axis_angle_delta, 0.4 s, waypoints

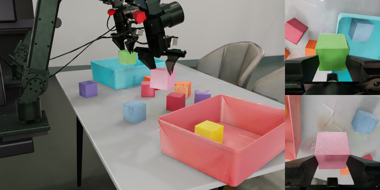R 411 -234 188, 31 21 -92, -55 83 0, 53. L 469 223 179, 23 9 -97, -31 95 1, 50. Camera -32 -1060 415, 39 87 -31, 91 -41 0

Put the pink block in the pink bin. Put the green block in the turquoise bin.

right position: 10.0 -11.3 -0.7; rotation: -0.04 0.23 -0.97 10.9; gripper: 1.2
left position: 4.1 9.5 -3.6; rotation: -0.14 -0.04 -0.99 5.7; gripper: 0.6
